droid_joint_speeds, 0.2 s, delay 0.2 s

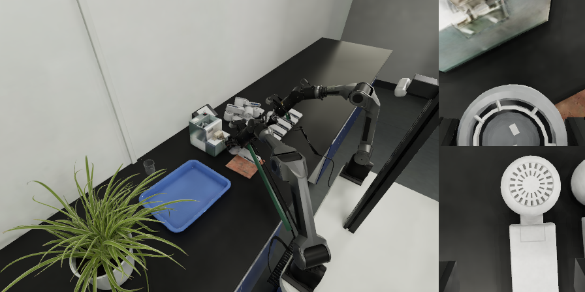R joints 4 107 -77 -1 39 5, 447 -265 124, 49 0 -87, 0 -100 0, 56. L joints -36 137 -120 15 50 -15, 501 -14 81, 53 -11 -84, -43 -89 -15, 57. Camera 0 741 842, 48 -60 -64, -78 -62 0

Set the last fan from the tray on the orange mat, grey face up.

[0.00, 0.00, 0.00, 0.00, 0.00, 0.00, 0.41, 0.00, 0.02, 0.18, 0.03, -0.21, -0.08, 0.84]
